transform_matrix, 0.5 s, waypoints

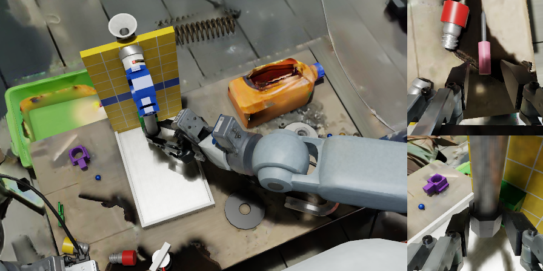R 487 -25 91, 66 56 -50, 65 -76 0, 34. L 257 178 38, -5 -41 -91, -99 12 0, 33. Camera 100 30 984, 35 -15 -92, -39 -92 0
right matrix: 0.378 0.648 0.661 0.487 0.324 -0.761 0.562 -0.025 0.867 0.002 -0.498 0.091; gripper: 0.034
left matrix: -0.114 -0.992 -0.047 0.257 -0.905 0.123 -0.407 0.178 0.410 -0.003 -0.912 0.038; gripper: 0.033

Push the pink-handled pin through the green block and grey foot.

right gripper: 0.000
left matrix: -0.106 -0.993 -0.044 0.254 -0.903 0.114 -0.414 0.171 0.416 -0.004 -0.909 0.017; gripper: 0.029
